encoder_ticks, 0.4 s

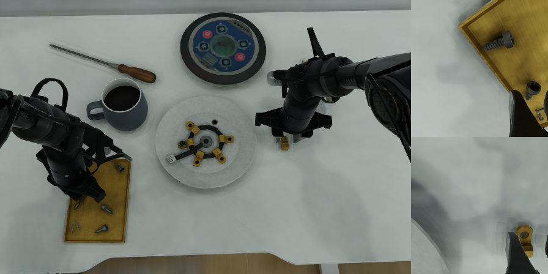R joints 19 143 -81 -1 32 26, 377 -169 24, 0 -1 -100, -9 -100 1, 30. L joints -12 129 -54 12 27 12, 271 254 37, -14 10 -98, -61 -79 1, 26. Camera 8 34 863, 41 -4 -91, -5 -100 2
2259,3675,1132,2033,2415,2342,30,1907,3513,1438,2187,2356,2188,26

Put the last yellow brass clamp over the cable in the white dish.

2255,3701,1117,2044,2404,2335,31,1907,3513,1438,2187,2356,2188,26
